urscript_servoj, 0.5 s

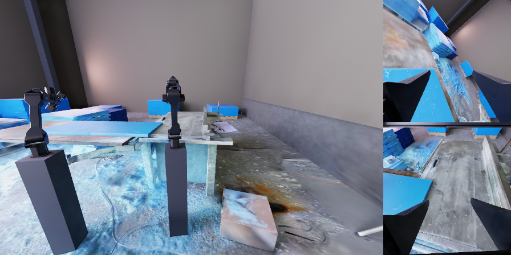R joints -1 70 73 -44 -1 -1, 352 -402 262, 75 0 -66, 1 -100 1, 86. L joints 24 122 104 7 0 -51, 593 662 257, 90 39 -20, 39 -52 76, 86. Camera -842 -387 378, 95 -14 -28, -15 -99 0
servoj([-0.0116, 1.2195, 1.2657, -0.7682, -0.0089, -0.0195]) # right
rq_move(0) # right
servoj([0.4199, 2.1361, 1.8101, 0.1271, 0.0074, -0.8873]) # left
rq_move(0) # left

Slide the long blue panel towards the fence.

servoj([0.6447, 2.6253, 2.1081, 0.5904, 0.0122, -1.3519]) # left
